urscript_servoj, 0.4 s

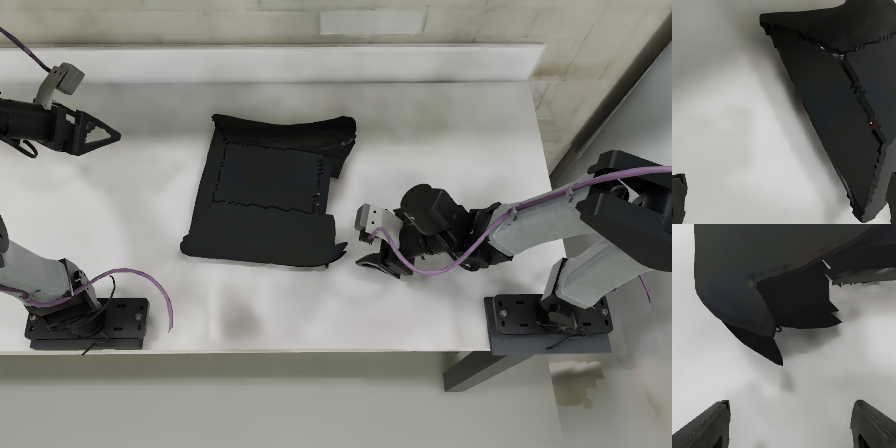R joints 63 89 23 23 -12 -9, 123 -78 49, 14 73 -67, 98 -20 -2, 53. L joints 20 84 62 -65 48 46, 281 372 189, 30 -68 -67, -53 -70 47, 89. Camera -228 -2 942, 41 -2 -91, -2 -100 2
servoj([1.1052, 1.5527, 0.3930, 0.4079, -0.2041, -0.1626]) # right
rq_move(105) # right
servoj([0.3553, 1.4659, 1.0830, -1.1278, 0.8355, 0.7966]) # left
rq_move(2) # left

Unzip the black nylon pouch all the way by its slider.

servoj([1.1273, 1.6083, 0.3487, 0.5607, -0.2627, -0.2119]) # right
rq_move(101) # right
servoj([0.4006, 1.5822, 1.1628, -1.2693, 0.9427, 0.9072]) # left
rq_move(0) # left
